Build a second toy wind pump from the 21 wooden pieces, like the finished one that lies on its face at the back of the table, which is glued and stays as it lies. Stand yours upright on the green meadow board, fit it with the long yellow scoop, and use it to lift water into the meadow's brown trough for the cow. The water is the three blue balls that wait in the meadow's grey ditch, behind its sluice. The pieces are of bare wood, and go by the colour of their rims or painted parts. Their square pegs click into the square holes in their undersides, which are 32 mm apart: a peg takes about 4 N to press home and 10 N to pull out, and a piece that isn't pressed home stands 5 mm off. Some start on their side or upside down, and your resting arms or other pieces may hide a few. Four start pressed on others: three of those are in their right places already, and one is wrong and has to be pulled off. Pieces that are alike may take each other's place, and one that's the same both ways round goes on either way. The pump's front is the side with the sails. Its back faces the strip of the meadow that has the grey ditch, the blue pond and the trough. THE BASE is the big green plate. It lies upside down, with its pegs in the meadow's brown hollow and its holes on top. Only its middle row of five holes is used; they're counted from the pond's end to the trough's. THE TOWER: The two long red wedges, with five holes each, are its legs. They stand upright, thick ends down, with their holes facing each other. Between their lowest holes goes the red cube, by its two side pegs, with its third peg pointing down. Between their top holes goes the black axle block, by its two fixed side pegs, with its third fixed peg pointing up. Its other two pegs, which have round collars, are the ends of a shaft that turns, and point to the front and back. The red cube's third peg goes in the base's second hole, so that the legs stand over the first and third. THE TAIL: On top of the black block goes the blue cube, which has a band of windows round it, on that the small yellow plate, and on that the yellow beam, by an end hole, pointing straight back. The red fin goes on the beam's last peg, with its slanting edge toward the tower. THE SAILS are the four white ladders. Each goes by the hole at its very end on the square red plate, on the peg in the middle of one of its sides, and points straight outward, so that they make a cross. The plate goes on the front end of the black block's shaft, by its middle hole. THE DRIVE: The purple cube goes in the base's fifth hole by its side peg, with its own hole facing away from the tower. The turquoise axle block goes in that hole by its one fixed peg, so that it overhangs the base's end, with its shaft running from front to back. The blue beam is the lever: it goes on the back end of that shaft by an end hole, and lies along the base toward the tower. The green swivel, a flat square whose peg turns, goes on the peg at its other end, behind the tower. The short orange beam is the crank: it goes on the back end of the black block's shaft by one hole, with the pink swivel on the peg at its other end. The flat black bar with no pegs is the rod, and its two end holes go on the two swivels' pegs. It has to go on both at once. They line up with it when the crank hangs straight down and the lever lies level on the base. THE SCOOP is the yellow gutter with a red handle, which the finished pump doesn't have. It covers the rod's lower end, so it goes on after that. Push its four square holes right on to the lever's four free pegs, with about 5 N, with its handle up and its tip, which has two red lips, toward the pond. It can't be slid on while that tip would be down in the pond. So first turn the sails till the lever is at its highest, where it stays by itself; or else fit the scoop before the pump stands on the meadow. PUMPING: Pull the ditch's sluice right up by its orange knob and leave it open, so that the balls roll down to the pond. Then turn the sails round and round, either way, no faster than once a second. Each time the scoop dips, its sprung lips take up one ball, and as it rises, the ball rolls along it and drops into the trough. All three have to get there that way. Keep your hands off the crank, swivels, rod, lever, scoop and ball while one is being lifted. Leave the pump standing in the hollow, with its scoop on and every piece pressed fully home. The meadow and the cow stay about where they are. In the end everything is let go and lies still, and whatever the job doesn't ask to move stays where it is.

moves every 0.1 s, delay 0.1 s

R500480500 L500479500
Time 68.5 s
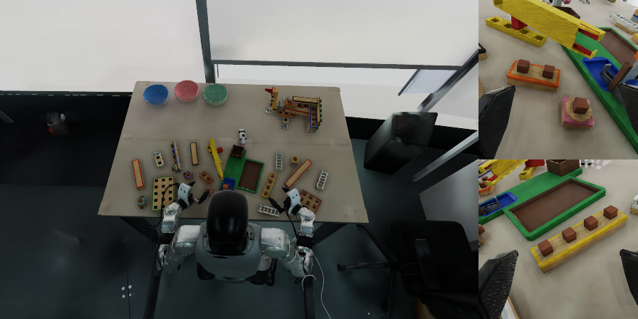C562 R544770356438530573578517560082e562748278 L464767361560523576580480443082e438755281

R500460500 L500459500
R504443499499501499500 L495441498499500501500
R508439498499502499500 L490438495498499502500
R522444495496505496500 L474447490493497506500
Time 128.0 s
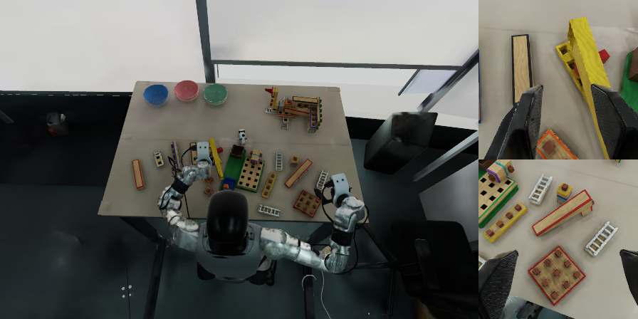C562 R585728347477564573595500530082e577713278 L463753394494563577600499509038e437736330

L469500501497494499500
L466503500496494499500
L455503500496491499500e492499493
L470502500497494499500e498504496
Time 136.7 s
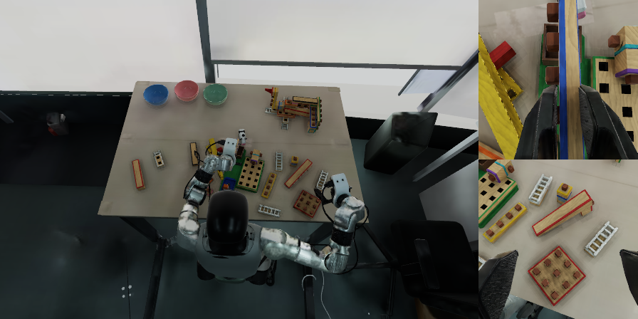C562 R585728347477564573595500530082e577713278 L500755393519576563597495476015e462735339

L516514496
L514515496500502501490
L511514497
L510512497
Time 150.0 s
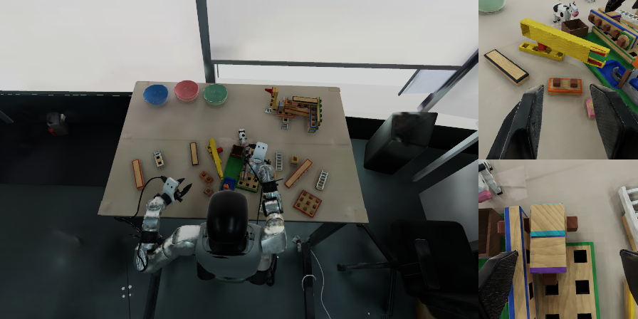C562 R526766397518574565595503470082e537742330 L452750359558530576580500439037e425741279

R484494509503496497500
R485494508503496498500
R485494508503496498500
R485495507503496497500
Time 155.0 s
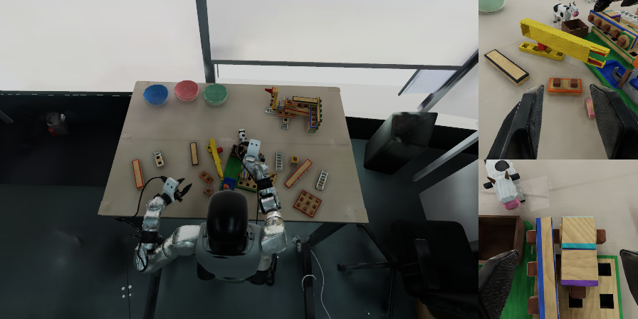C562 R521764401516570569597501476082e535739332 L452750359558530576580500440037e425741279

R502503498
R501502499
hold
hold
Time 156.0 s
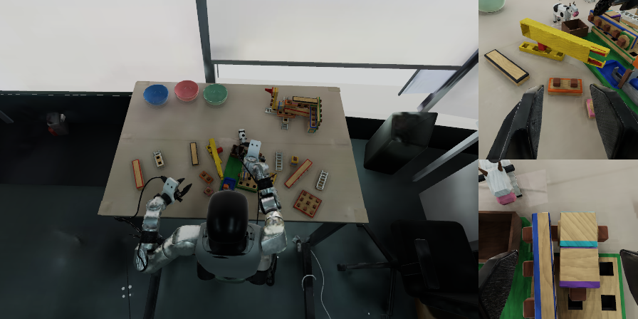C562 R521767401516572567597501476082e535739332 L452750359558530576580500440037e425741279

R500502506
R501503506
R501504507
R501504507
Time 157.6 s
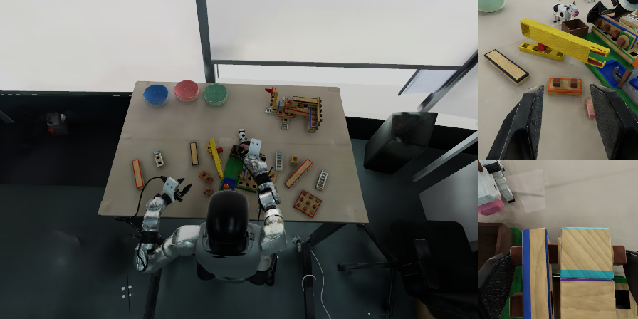C562 R522773406516572567597501476082e533735335 L452750359558530576580500440037e425741279

R499497502
R499498501
hold
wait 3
R500500500499500500460
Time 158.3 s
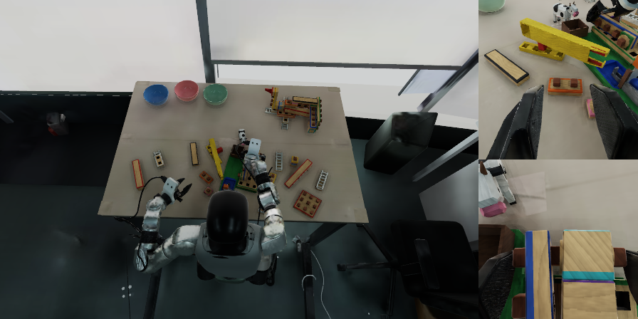C562 R522773407516572568597501477082e533735335 L452750359558530576580500440037e425741279

R500500500499500500460
R498500500499499501460
R498500500500499501460
R498500500500499500460
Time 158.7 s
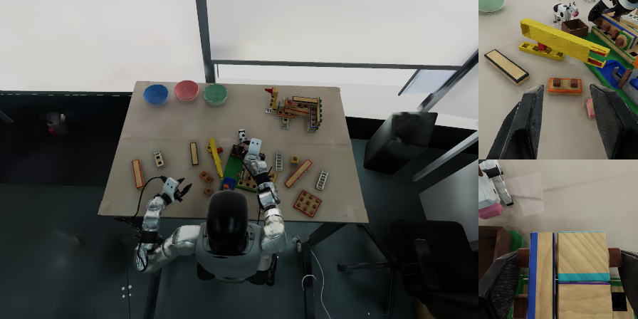C562 R523773407517572568597500476073e533735335 L452750359558530576580500440037e425741279

hold
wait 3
R499500500500499500514
R499500500500499500509
R499500500500500500507
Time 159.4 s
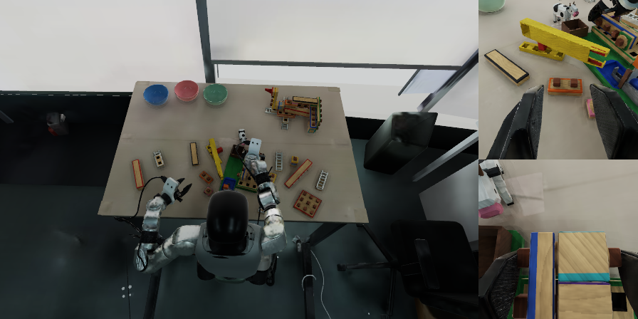C562 R522773407516572568597500477079e533735335 L452750359558530576580500440037e425741279

hold
hold
hold
R501492494 L514494504502502501516
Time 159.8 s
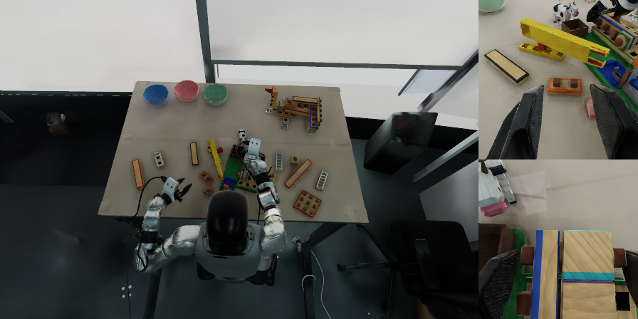C562 R522773407516572568597500477080e533735335 L452750359558530576580500440037e425742280

R501485487500500500500 L527488508505504503516
R500484486 L530488507505505503509
R508482489502496503500 L532489506504505502500
R517480492505493505500 L535488507504505502500
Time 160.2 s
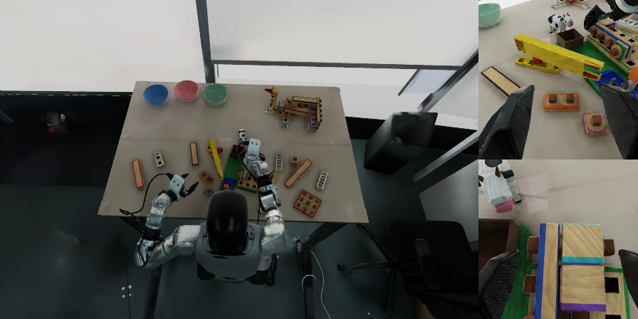C562 R521767403513571569598502479080e536738333 L459746362559528576577507437052e424742285

R523477492506491506500 L540485508505506503500
R514483494504493504500 L528493504503505502500
R513486495504493505500 L527494504502505502500
R519488496505492506500 L531491506503505502500
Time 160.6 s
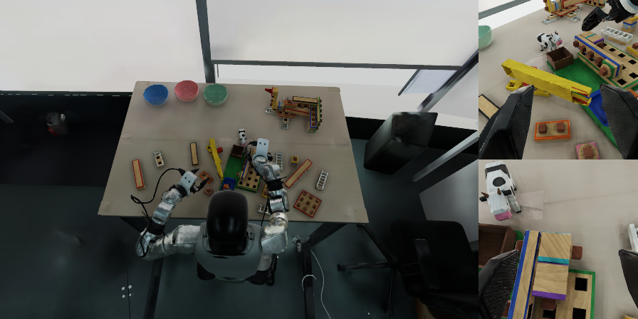C562 R527760402503566575599508489080e545739330 L470741365562524574574514434052e424743293

R527485496506491506500 L539486508505506503500
R517489497504493505500 L527495503502505502500
R515491493504493504500 L527496503502505503500e500495524
R519492488505491504500 L531492506504505503500e503494531
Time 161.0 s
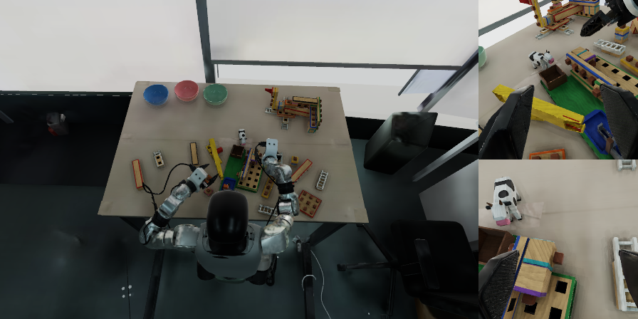C562 R533756401492560579599514500080e554739326 L480736367566522572569520431052e425743304

R526490485507490504500 L539487508506507504500
R516492490505493504500 L527496504502504502500
R514492486506493503500 L526498505503505503500
R518492480507492502500 L530493507506506504500
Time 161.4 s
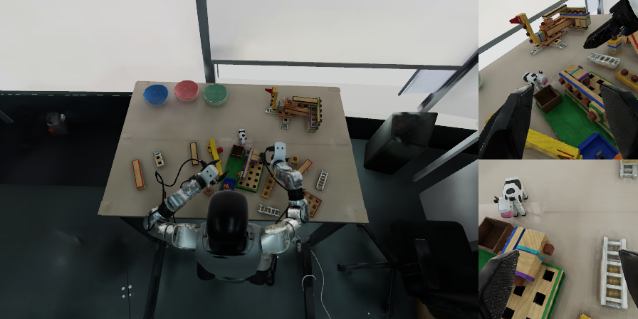C562 R538753396480554582598517513080e562738319 L491732368570519569564527428052e428741315

R525492474508491501500 L537487510510507505500
R516491485507494501500 L523495507506504504500
R516491481508494500500 L521496506506504505500
R519494473509492499500 L524492507509505505500
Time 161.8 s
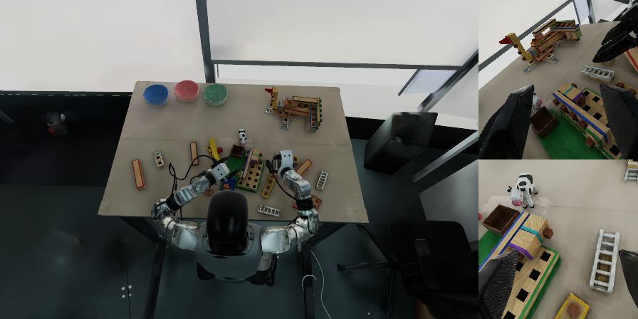C562 R543752388469547583595518525080e569738308 L501728370575515565557536426052e433740323

R523494467509491498500 L530487507512507505500
R519490468511490498500 L527491506512507504500
R519490467512490497500 L525491505513507504500
R521491465512491496500 L524490505514508504500
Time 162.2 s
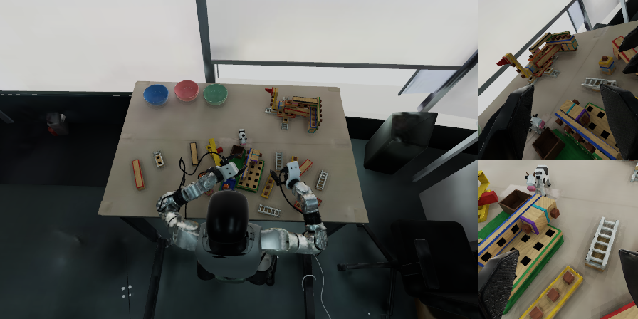C562 R548753374458541581591514539080e573737294 L511725372579510560549549427052e437738328

R517490478509495496500 L517491503510505503500
R517490478509494496500 L515492502510505502500
R518494472509492496500 L516491501511506503500
R522498463510491495500 L519489502514508503500
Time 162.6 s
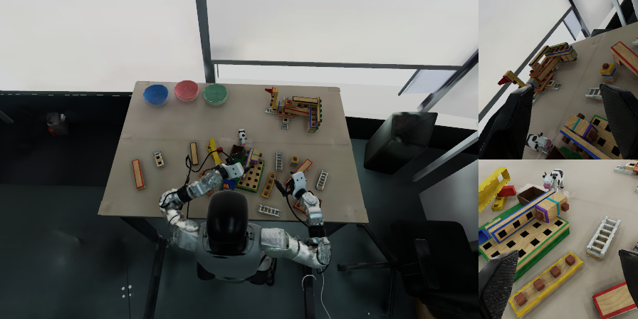C562 R551751363450533580586508550080e573736282 L516724373583506555542558430052e440737331

R518496477507495496500 L513491501511506502500
R513496491504499496500 L514492500513507502500
R509499498501502497500 L518490498517509504500
R509501498499503498500 L521490498520511505500
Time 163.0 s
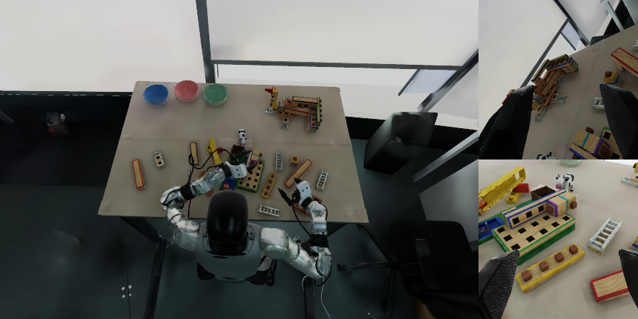C562 R553749358446528579583502556080e571735276 L521722373587502549535569436052e441736333

R509502498499503498500 L521492496521513506500
R509503498498503498500 L520495494520513507500
R507502499499502498500 L519496492520514507500
R505502499 L519498490519514508500
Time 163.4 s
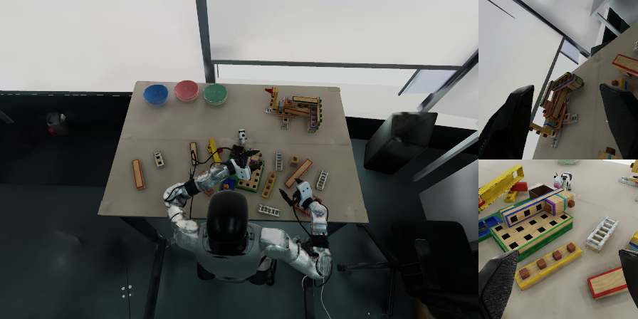C562 R554750358447529580584502555080e571735275 L527721371594498535521583449052e444734335

R503501500 L518500489519514508500
L517502487518514509500
L516503486518514510500
L516505485517515511500
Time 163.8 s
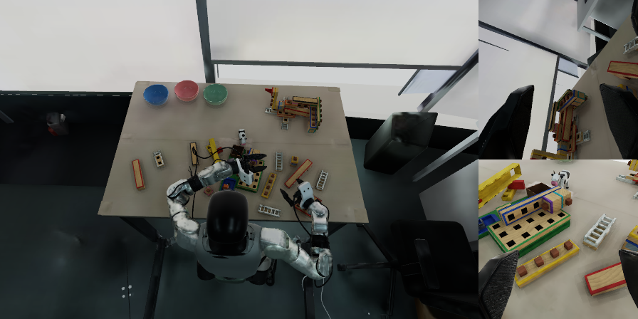C562 R555750358448530580584502554080e571734275 L532723367598502520505594465052e447731337

L515506484517515511500
L514509484516514511500
L513510483515514512500
L512511482515514513500
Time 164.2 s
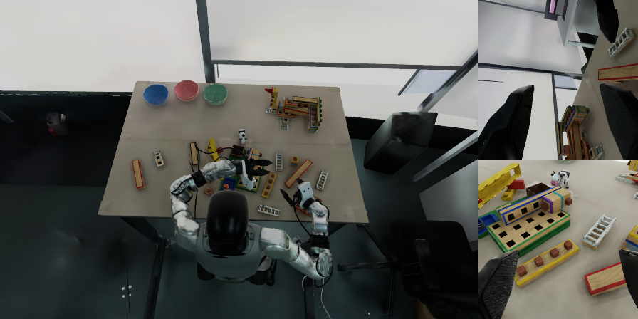C562 R555750358448530580584501554080e571734275 L536728362599514504487598484052e451728340

L510511482514514513500
L507512483514514514500
L504512484513513514500
L499513486513513515500
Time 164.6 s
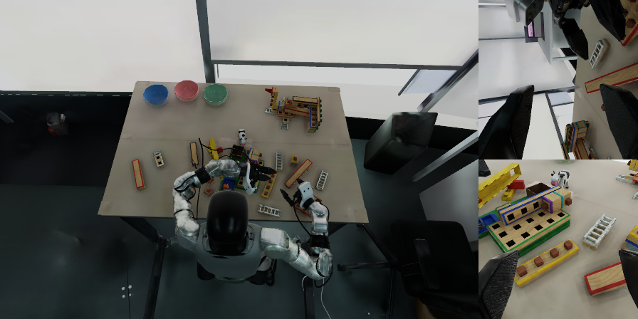C562 R555750358448530580584501554080e571734275 L538734356595530492470595503052e454724341

L495513487512512516500
L490513489512512517500
L486513490511512517500
L479514494511511517500
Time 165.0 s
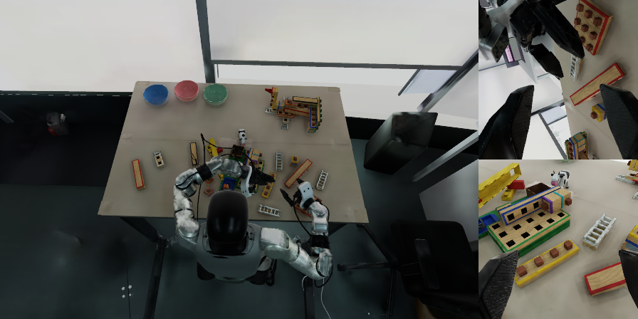C562 R555750358448530580584501554080e571734275 L534740351585550484454586522052e455719342

L475514496510510518500
L470513498509509519500
L467512499509508519500
L464511501507507518500
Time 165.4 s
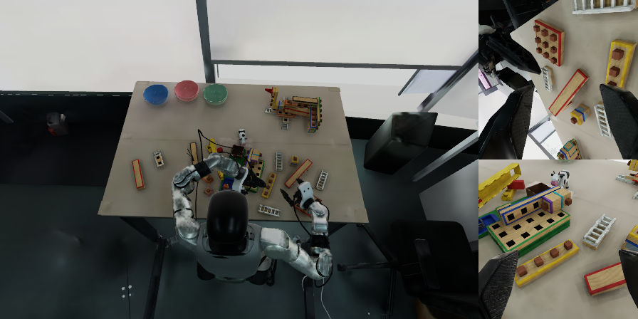C562 R555750358448530580584501554080e571734275 L523746351569570483439570537052e453715342

L463510501507507518500
L473506500505506513500
L472505503505504512500
L469505504505504513500
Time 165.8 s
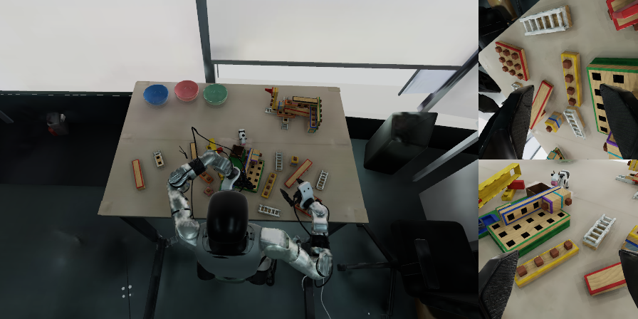C562 R555750358448530580584501554080e571734275 L511751351554583484430555546052e450712341

L469504505505503513500
L468506505505503513500
L466507506505503514500
L467506507505503513500
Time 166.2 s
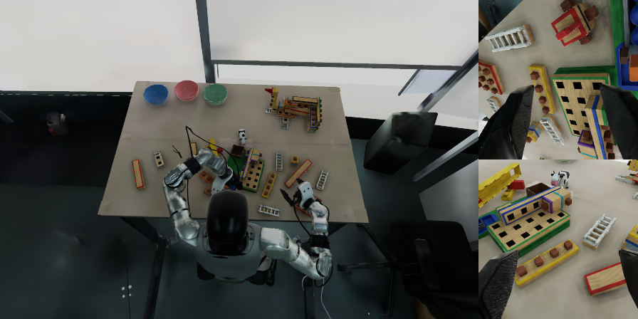C562 R555750358448530580584501554080e571734275 L498755353539591487423540550052e447710340

L466507507505504514500
L463508509506503515500
L465507509506503514500
L465508509506503514500
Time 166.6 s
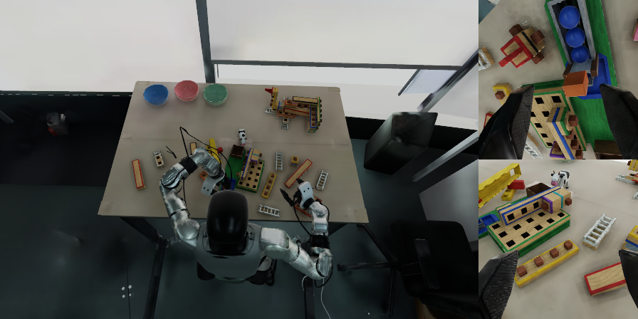C562 R555750358448530580584501554080e571734275 L486759356522597491420523555052e445709339

L465510508505503514500
L467509508505502513500
L478504507505502509500
L486506507504502506500
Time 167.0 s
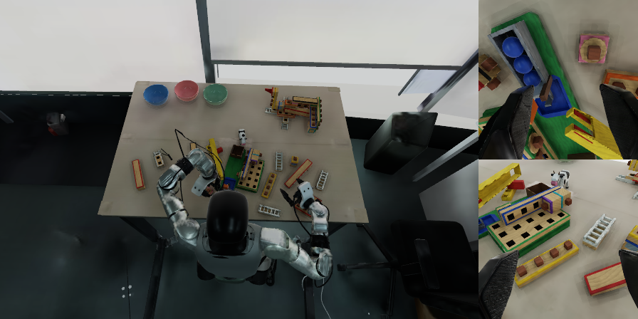C562 R555750358448530580584501554080e571734275 L474763358507600495419509558052e442711338

L491509506503501504500
L493509506503501503500
L496506506504501502500
L498504506504501502500e501496500
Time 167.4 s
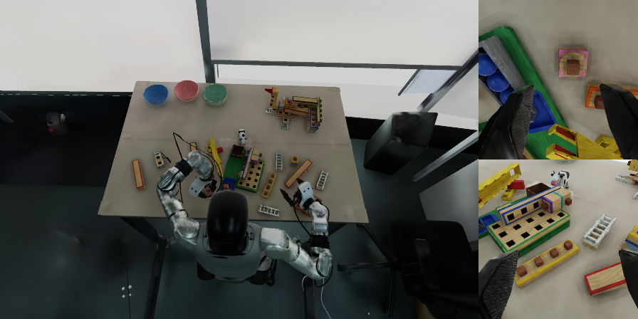C562 R555750358448530580584501554080e571734275 L470768358502600496419504558052e441713338

L499503506503501502500e502493501
L496503506503501503500
L496504504502501502500
L498504504
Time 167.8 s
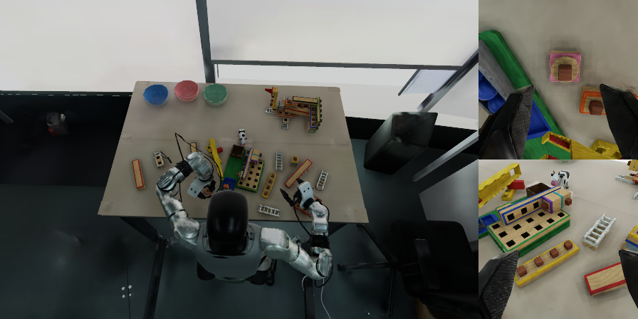C562 R555750358448530580584501554080e571734275 L469771358500600497419501559052e441713338

L499501505502501501500
L501498505e502493501
L502496505e502491501
L501497505
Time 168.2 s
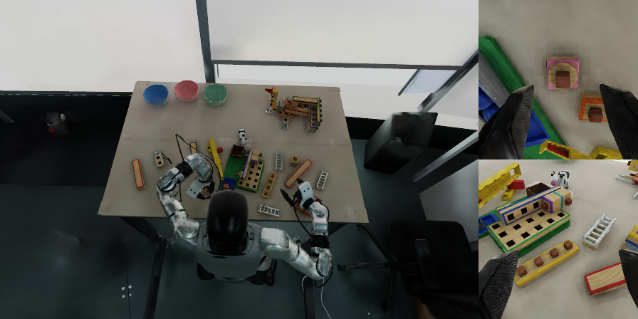C562 R555750358448530580584501554080e571734275 L468772359500600497420501560052e441714338

L501497504
L502496504
L501497503
L501498501
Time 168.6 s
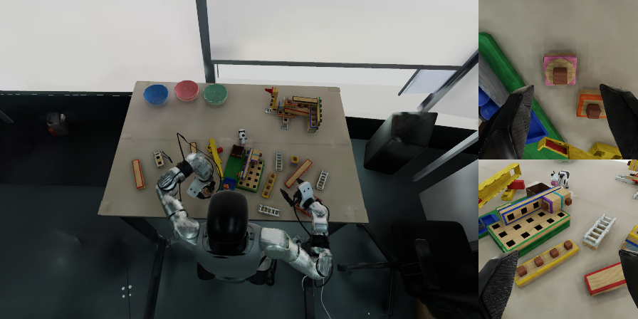C562 R555750358448530580584501554080e571734275 L468771360499600499420500560052e442713338

L501499501
hold
hold
hold
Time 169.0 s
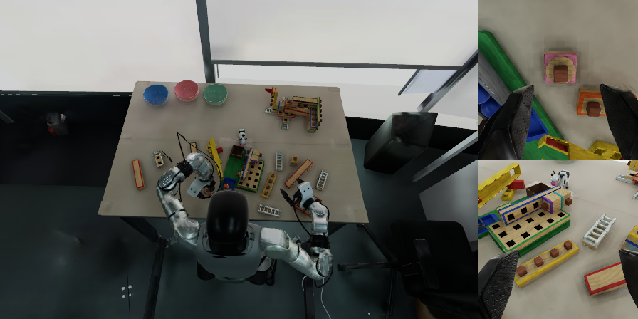C562 R555750358448530580584501554080e571734275 L468771360499600499420500560052e442713338

hold
L502510499501499499500
L504521499
L504525499
L503521502
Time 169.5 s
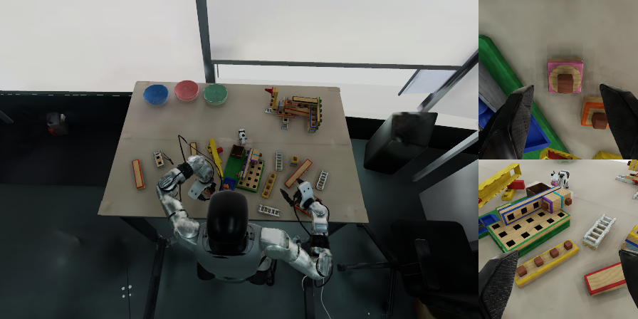C562 R555750358448530580584501554080e571734275 L469777359500600498419501559052e441716338

L502515502
L501512502
L500507502e500498500
L501503501e500496500
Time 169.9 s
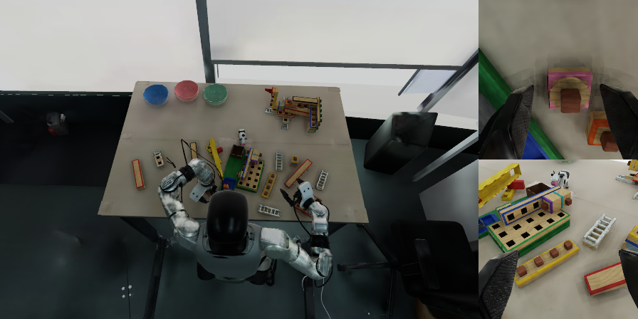C562 R555750358448530580584501554080e571734275 L470781359501600499420501559052e442719338

L499502501500499500460
L498502499499499500460
L498501500500499500461
L498501500500500500470
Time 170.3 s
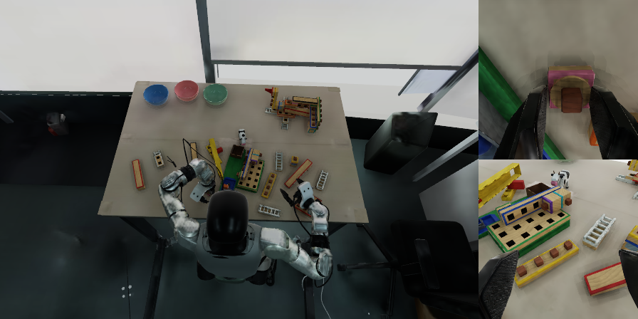C562 R555750358448530580584501554080e571734275 L470781359501600499419501559031e442718338

L499501500500500500470
L499501499500500500470
L499495499
L500489499
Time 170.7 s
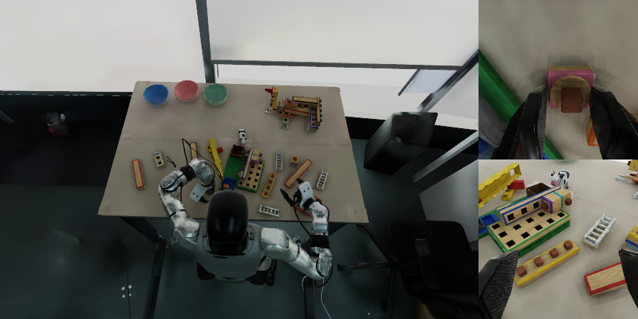C562 R555750358448530580584501554080e571734275 L469781360500600500419500559031e442717338

L501481499
L503476498
L502484497
L502493496
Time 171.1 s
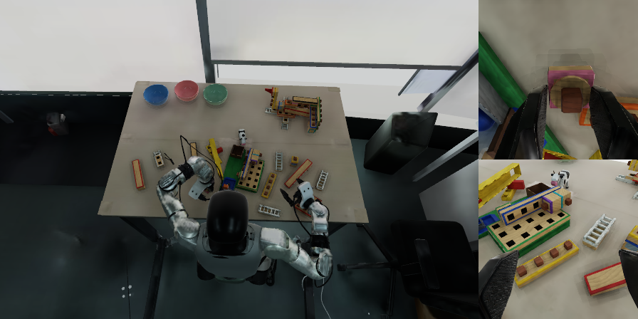C562 R555750358448530580584501554080e571734275 L469775360500600501419500559031e441714338

L502498498
L501498499
L501499499
L502499499
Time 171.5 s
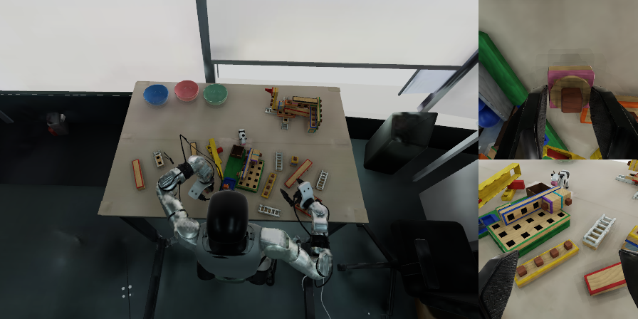C562 R555750358448530580584501554080e571734275 L469775359500600500419500559031e441714338

L502499500
hold
hold
hold
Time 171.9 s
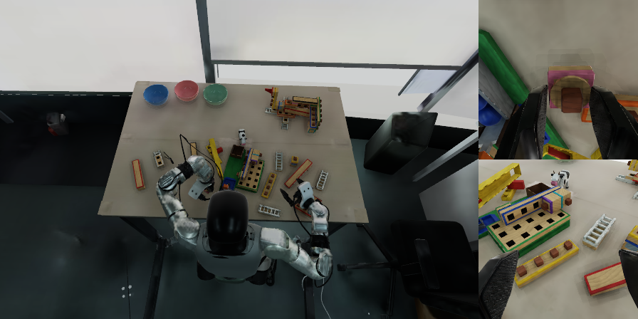C562 R555750358448530580584501554080e571734275 L469774359500600500419500559031e441713338

L500499502500492500490
L499498504500484500490
L499498505500477499490
L498498505500475499490
L499498505499476499490
